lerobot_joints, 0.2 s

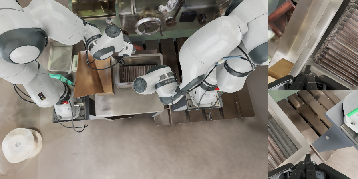R joints 79 2 16 -158 -12 132 145, 4 -171 135, 19 -44 -88, -67 -71 21, 0. L joints -59 6 -1 -156 4 162 -3, 196 83 126, 1 1 -100, -88 -47 -2, 0. Camera -236 16 1126, 23 -1 -97, -9 -100 -1
{"right_j1.pos": 78.6, "right_j2.pos": 1.7, "right_j3.pos": 16.5, "right_j4.pos": -157.6, "right_j5.pos": -11.6, "right_j6.pos": 131.7, "right_j7.pos": 145.2, "right_grip.pos": 0, "left_j1.pos": -59.3, "left_j2.pos": 5.7, "left_j3.pos": -1.2, "left_j4.pos": -156.0, "left_j5.pos": 3.6, "left_j6.pos": 161.6, "left_j7.pos": -2.6, "left_grip.pos": 0}

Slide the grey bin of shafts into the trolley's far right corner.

{"right_j1.pos": 78.8, "right_j2.pos": -1.0, "right_j3.pos": 16.6, "right_j4.pos": -160.3, "right_j5.pos": -12.4, "right_j6.pos": 132.7, "right_j7.pos": 146.5, "right_grip.pos": 0, "left_j1.pos": -57.2, "left_j2.pos": 3.6, "left_j3.pos": -0.1, "left_j4.pos": -158.2, "left_j5.pos": 2.4, "left_j6.pos": 160.1, "left_j7.pos": 0.2, "left_grip.pos": 0}
